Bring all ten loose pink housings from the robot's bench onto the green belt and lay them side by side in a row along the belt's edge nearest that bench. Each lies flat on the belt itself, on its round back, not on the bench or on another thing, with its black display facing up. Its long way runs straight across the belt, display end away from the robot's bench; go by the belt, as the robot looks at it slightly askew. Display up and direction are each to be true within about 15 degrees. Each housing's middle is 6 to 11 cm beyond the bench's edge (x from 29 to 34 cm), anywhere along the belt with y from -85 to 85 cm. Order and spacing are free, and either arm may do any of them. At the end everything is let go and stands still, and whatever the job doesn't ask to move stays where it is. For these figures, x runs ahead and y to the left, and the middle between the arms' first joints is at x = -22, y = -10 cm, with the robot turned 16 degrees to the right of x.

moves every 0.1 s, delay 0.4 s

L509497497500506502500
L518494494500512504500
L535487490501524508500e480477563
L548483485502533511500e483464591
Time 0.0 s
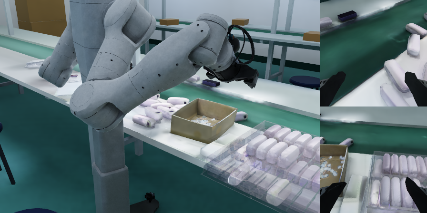C521 R559569473549560563579499439082e459571432 L462599646582556510511502401083e388583568

L552482483505538514500
L555480484506539514500
L553477486508538512500
L549475489511538510500e550419585
L535473491512538509500e554422563
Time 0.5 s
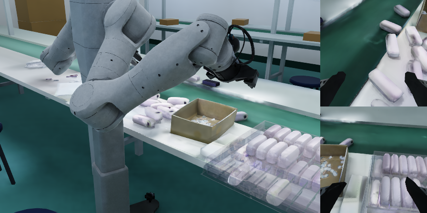C521 R559569473549560563579499439082e459571432 L480593638569568475466500406083e386571597

L524471493515540509500e558413549
L512464494517545508500e555400537
L501458496520551507500e555381526
L483451500525558506500e545364514
L465444506530564505500e535345499
